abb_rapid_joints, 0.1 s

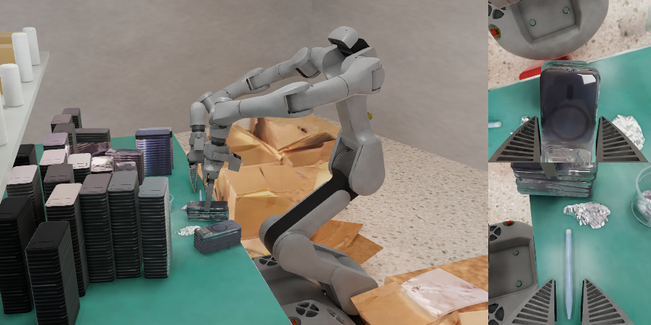R joints -29 -64 -58 -93 22 -26 57, 514 -214 24, 13 48 -87, 97 -25 0, 34. L joints -12 21 99 -74 36 -48 -56, 545 9 62, 17 -6 -98, 32 95 0, 78. Camera 1012 1684 855, -32 -88 -34, -94 34 0
T_ROB_R: MoveAbsJ [-28.7,-64.2,-57.7,-93.3,21.7,-26.2,57.2], vmax, fine, tool0;
T_ROB_R: g_MoveTo 34.3;
T_ROB_L: MoveAbsJ [-12.2,21.1,99.4,-74.3,36.2,-47.7,-56.5], vmax, fine, tool0;
T_ROB_L: g_MoveTo 78.3;

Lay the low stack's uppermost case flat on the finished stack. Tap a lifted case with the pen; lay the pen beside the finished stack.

T_ROB_R: MoveAbsJ [-28.6,-63.4,-58.1,-92.4,21.2,-25.6,57.2], vmax, fine, tool0;
T_ROB_R: g_MoveTo 30.7;
T_ROB_L: MoveAbsJ [-12.2,20.9,99.4,-74.1,36.1,-47.8,-56.5], vmax, fine, tool0;
T_ROB_L: g_MoveTo 62.5;
